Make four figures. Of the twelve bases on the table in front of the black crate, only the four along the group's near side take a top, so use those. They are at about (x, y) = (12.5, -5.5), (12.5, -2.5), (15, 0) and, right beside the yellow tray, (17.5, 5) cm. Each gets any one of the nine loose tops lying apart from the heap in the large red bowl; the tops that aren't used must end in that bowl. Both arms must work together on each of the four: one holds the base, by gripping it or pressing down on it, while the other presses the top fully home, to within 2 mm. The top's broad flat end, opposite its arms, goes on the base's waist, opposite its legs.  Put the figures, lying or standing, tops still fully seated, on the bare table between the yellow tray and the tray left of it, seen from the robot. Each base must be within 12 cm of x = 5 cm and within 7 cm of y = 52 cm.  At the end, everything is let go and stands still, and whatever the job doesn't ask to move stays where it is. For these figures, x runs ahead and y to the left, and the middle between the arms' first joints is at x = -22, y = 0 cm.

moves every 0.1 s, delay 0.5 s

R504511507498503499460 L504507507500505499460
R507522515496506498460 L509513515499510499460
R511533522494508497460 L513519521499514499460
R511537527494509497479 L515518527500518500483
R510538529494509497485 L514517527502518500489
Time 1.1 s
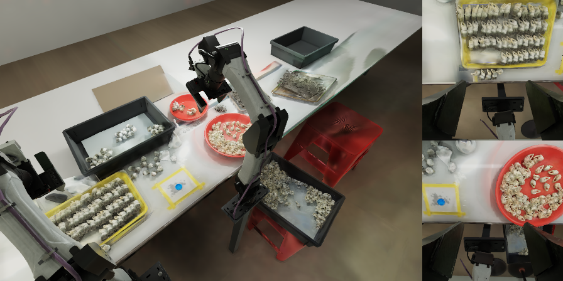C549 R500637410469588535576501564087 L390634315469587539577499564087

R509537530495509498500 L514515527503519500500
R510537531495510498500 L515515529503520500500
R510537531495510498500 L517515530503520499500
R507528523496508498500 L513511525503516499500
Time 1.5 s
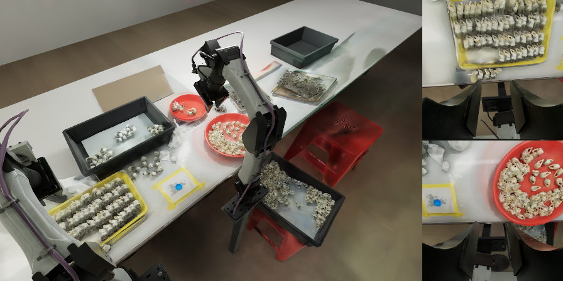C549 R503645414474591532581502559031 L393641319476589538583498556031

R508528523495509498500 L513514525503516498500
R510530524494510497500 L514517526502517498500
R514535528493512496500 L517521529501520497500
R512529522494510497500 L514516525502517497500
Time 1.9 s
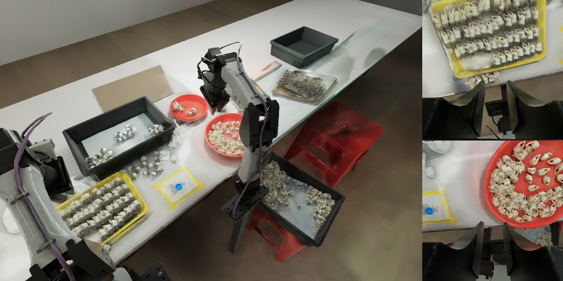C549 R506656423479594528586504552028 L397647326483590540591499542031

R512526524495510497500 L514515525502517497500
R513524526495511496500 L516516526502517497500
R516528532494513496500 L519519529501520496500
R513522526495511496500 L516517524501516496500
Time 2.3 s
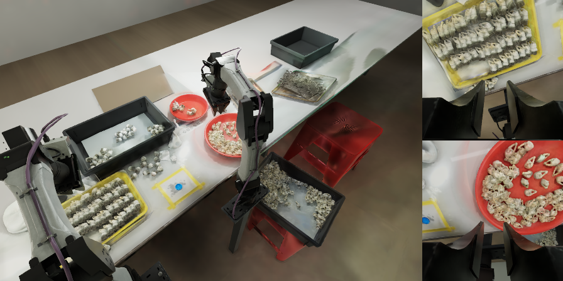C549 R509667431484596522590505543028 L401653333490590542596498527031

R514522525495511496500 L516517523501516496500
R514521525494511496500 L517516524501517497500
R516526529493513495500 L521518528501520496500
R515524519492511495500 L518516523500517496500
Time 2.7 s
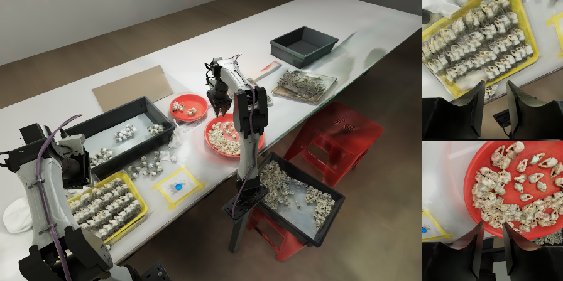C549 R512675438488598518593505536028 L404657339497591542599497514031

R514530510492510495500 L519516525500518496500
R511532505492508496500 L520516528501521497500
R510530506494507496500 L521514529501520497500
R508532504495506497500 L522513534502522496500
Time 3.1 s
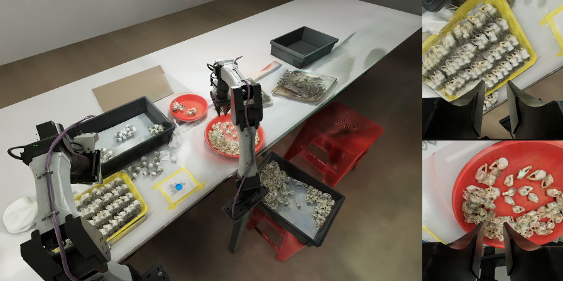C549 R515682448491598515596504527028 L407662345504591541600496500031

R506531503497505497500 L523511537503524496500
R505524501498504497500 L520508532503521497500
R505519498497504497500 L523510532502522496500
R505514497496503498500 L524511533501524496500
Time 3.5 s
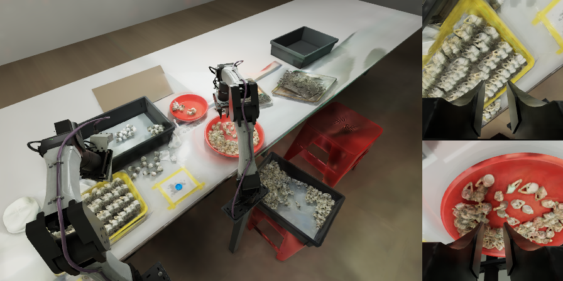C549 R518692451495599509598503520028 L412670351512593535599493484031

R505512495496503498500 L522508529501521496500
R505511494495503498500 L525513525498522496500
R505512493495503498500 L527514524497523495500
R505511493495503498500 L524511520497520495500
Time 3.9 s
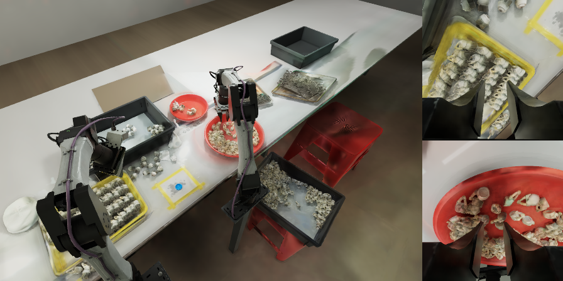C549 R518697453496599510598502518028 L416675360519593532594492466031

R505510493495502498500 L527516517495522495500
R504506495497501498500 L528519515493523495500
R503502497 L526516513494520495500
R501500497 L525522506493518494500
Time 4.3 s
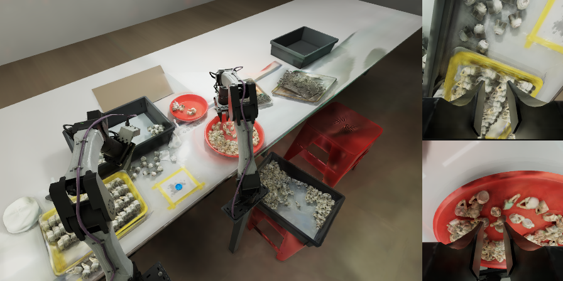C549 R518698453496599510599502517028 L421680374525592529584495446031

R500499498 L521523497492515494500
R500499498 L518521498493514494500
R500498499 L517519498494512494500
R500498499 L517513496495510494500
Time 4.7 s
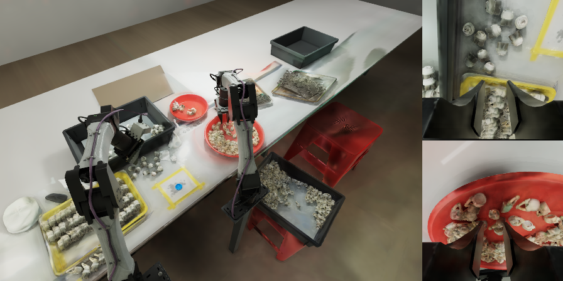C549 R519700453498600507599501515028 L425686383529593523573494432031

R500498499 L516511493495508494500
R500498499 L514509493496506495500
R499498499 L513511492495505495500
R500498500 L513513492495504494500
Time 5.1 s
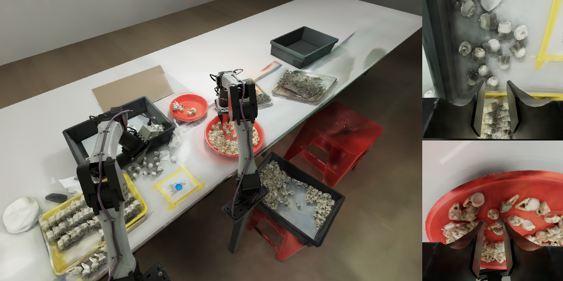C549 R519701452498600507599501515028 L427693386531594517565492425031

R499498500 L513516492495504494500
R499498500 L512519492495504494500
R500498500 L512518494496504495500
R500498500 L512514495496504495500
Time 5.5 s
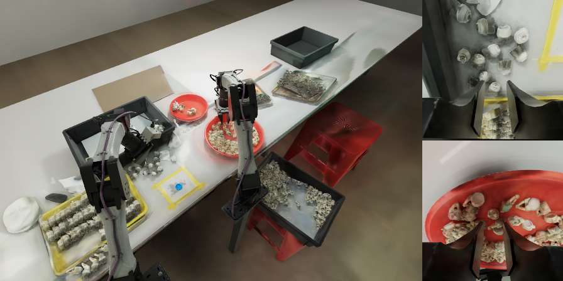C549 R519701452498600507599501515028 L428693386531594516563492423031

R500498500 L512511496497504495500
R500498500 L512509496497503495500
R500498500 L512509495497503495500
R500498500 L512509495496503495500
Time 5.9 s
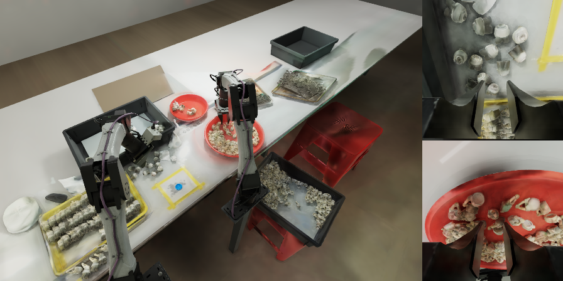C549 R519701452498600507599501515028 L428696385532594514562491422031

R500498500 L511508495496503495500
R500498500 L508506495497502496500
L504500496498501498500
L501496496
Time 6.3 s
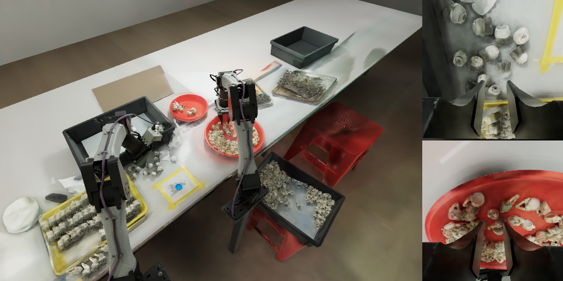C549 R519701452498600507599501515028 L428696385532594514561491422031

L500496496
L500496496
L499496498
L499496499
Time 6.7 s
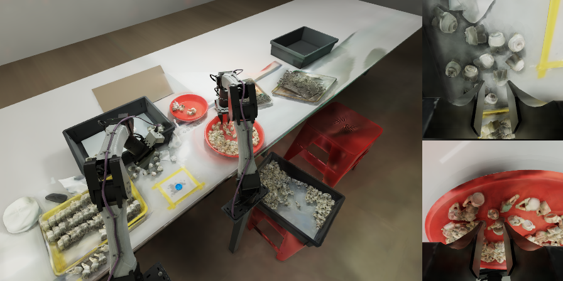C549 R519701452498600507599501515028 L431700385536593511559487420031

L499496500
L499496502
L499496502
L499496502
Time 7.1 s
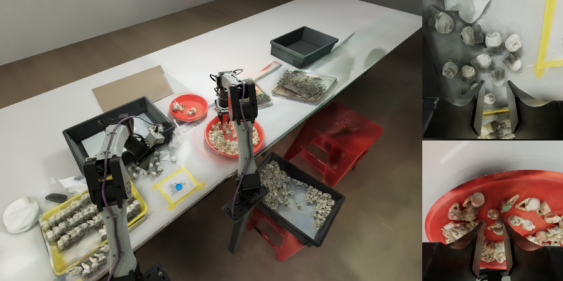C549 R519701452498600507599501515028 L431700384537593510559485420031

L499497502
L499498501
L499498501
L499498501
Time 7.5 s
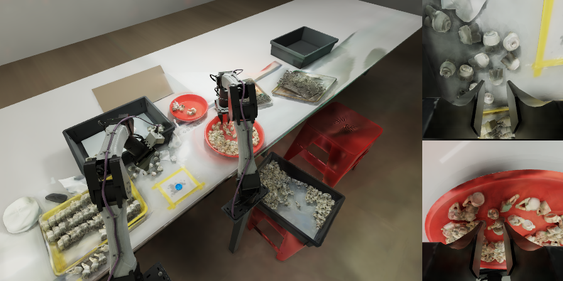C549 R519701452498600507599501515028 L431699384537593509559485421031

L499498501
L499498501
L499498501
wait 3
R498500498499500500500 L500502500499499500500
R497502495 L501506499
R497504495498500500500 L501512498497499499500
R499506495497500500500 L502519497495499499500
R499506496 L501519497495500499500
R499510495496500500500 L502523496494500499500
R499513495496500499500 L502526495493499499500
R499515495496500499500 L502527494493499499500
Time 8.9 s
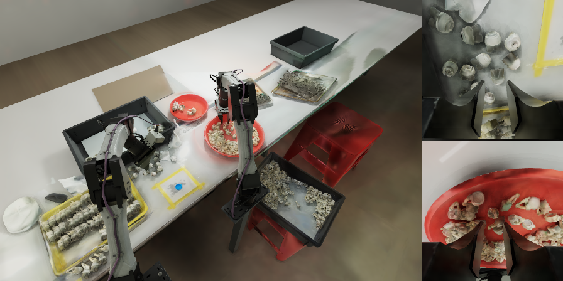C549 R520701452498600506599501515028 L431699384537593510559486420031

R499517495495500499500 L502526494493499499500
R499520494494500499500 L502525494493500499500
R499523493493500499500 L502526494493500499500
R500525493493500499500 L502524494494500499500
R500527492492500499500 L502521495494499499500
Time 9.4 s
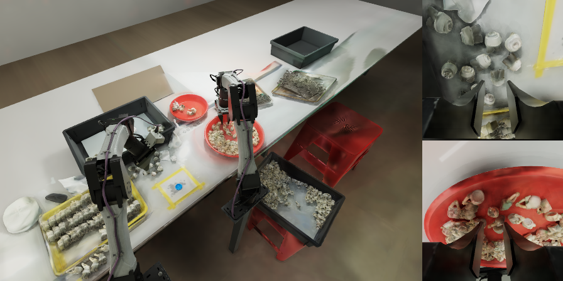C549 R520701451498600506599501515028 L431701384537593509559484421031

R500527492492500499500 L502518495495499499500
R500527493492500499500 L502518495495499499500
R500526493492500499500 L502518495495500499500
R500526493492500499500 L502518495495500499500
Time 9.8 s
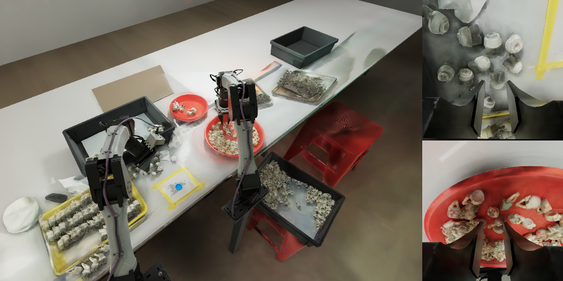C549 R520701451498600506599501515028 L431703384537593507559483421031

R499524493493500499500 L502517496495500499500
R499524493493500499500 L501512497497499499500
R499520494494500499500 L501505498
R499514495496500499500
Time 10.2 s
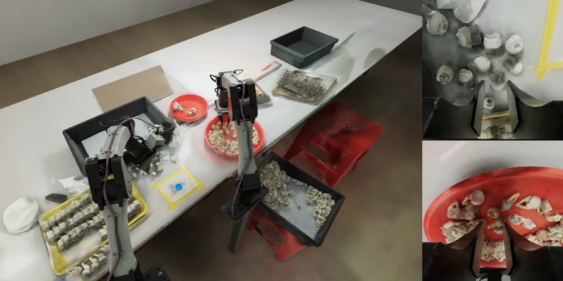C549 R520701451498600505599501515028 L431704383537593506559482421031

R499506497
R499501499
hold
hold
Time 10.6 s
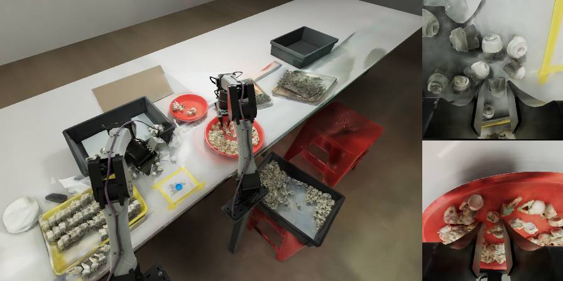C549 R520707450499600500599501515028 L432707383538593503559479422031

R499500500500500500473 L501501499500500500469
R500500500500500500473 L501501499500500500469
R500500500500500500484 L501500499500500500478
R500500500500500500484 L501500499500500500478
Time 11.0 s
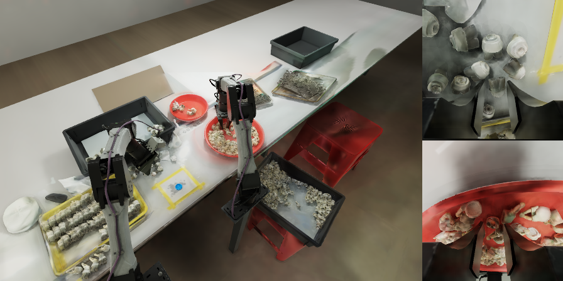C549 R520707450499600499599501515028 L432707383538593503559479422031

R500500500500500500484 L501500499500500500478
R500489502503500501490 L500484502504500501490
R499478504507500501490 L500469505508500501490
R499461507511500502490 L499449507512498502490
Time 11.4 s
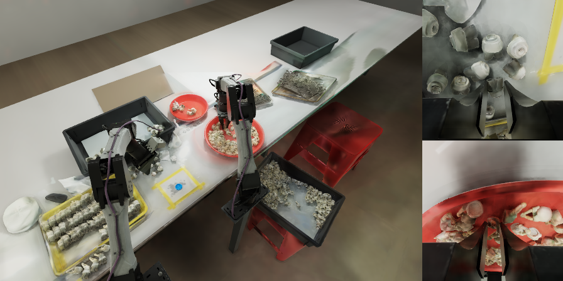C549 R520707449499600499599501516017 L432708383538593503559479422023

R498445510516500503490 L498429510517495503490
R493434506518499507490 L497427509518488503490
R489430498518499511490 L496435507517482502490
R489446495513498511490 L495456506512484501490
R484457488509497515490 L493469508510480501490
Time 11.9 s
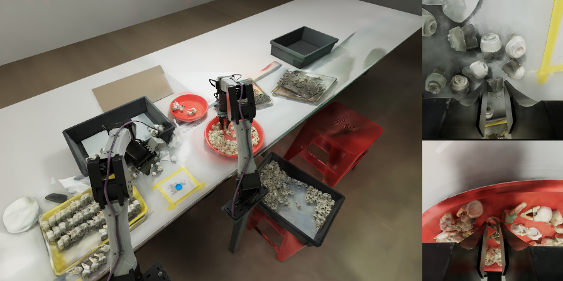C549 R520706449499600500599501516017 L432705382537593505559480422023

R479464481506496518490 L491473507509477501490
R476464473505495521490 L490469505510473501490
R473457474507494524490 L488461508512471502490
R472454476508494525490 L486458511514470503490
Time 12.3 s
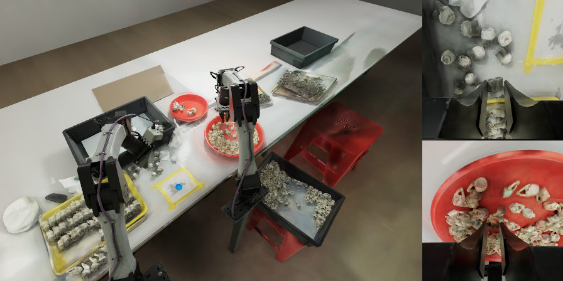C549 R518690449493599513599505516017 L432691381535592518569488429023

R470456476508493526490 L485460511513469503490
R469462473507493526490 L484464510512468503490
R468465472507492526490 L483466509511468503490
R466466472508492527490 L483466509511468503490
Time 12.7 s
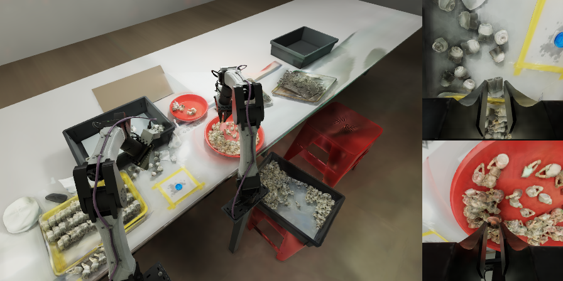C549 R513686440480597510597518518017 L433690378533592523582485444023

R464466474509492528490 L482465509512468504490
R471470486510494522490 L484467510512476504490
R468471486511494522490 L484468510512476505490
R466473483511494523490 L484468510512475505490
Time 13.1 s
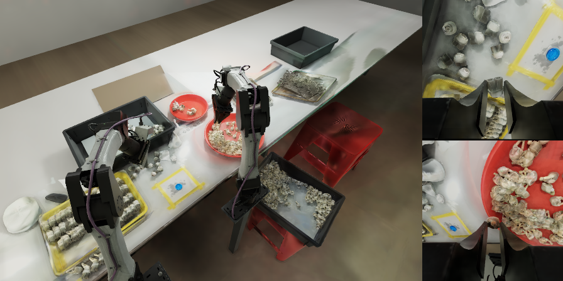C549 R505678427458590507589540520017 L432685376524591534595486472023

R471475485510495520490 L485470509512479505490
R469473484510496521490 L485468509512478505490
R465472484510496523490 L485467510513476505490
R470475486509496520490 L487469510513479505490
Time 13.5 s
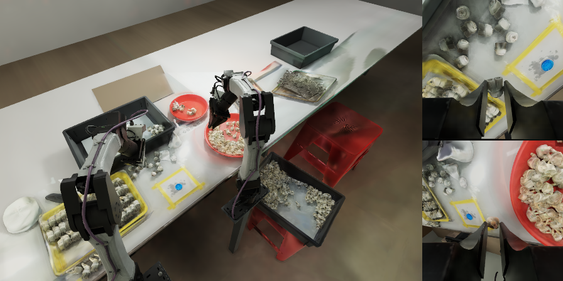C549 R498675418443582505580555524017 L431683375514591539599487495023

R467474484509496522490 L487469509513478505490
R465474484510496523490 L487469509513477506490
R469477484509496521490 L487469510513480506490
R466474483509496523490 L487469509513478506490
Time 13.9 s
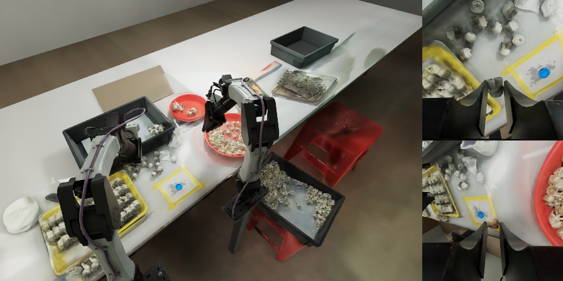C549 R492674411433574503572564526017 L429682374507591541598487512023

R464474484510497524490 L486469509513477506490
R467475484510497523490 L487470509513479506490
R465473484510496524490 L486469509513478507490
R463471485511496525490 L486470508513476507490
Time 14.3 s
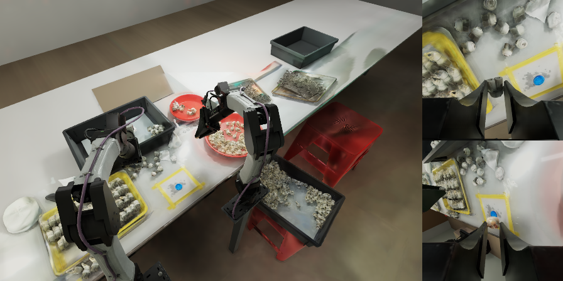C549 R484673401423564500561574528017 L429680372497590543594488532023

R466472486510496524490 L486470508513478507490
R464470484510496525490 L486470506513477507490
R462467485511496526490 L485470505513476507490
R465467486511496525490 L485471505513478507490
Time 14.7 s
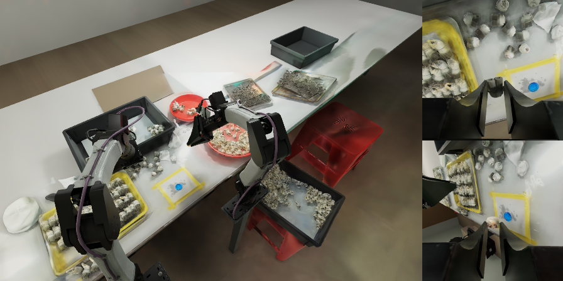C549 R477674394416555498552581528017 L428680371489590543588489546023

R464466486511497525490 L485471504512477507490
R461465487512498527490 L485472503512476507490
R464467489512499525490 L486472502511478507490
R462469491511500524490 L486473499510477507490
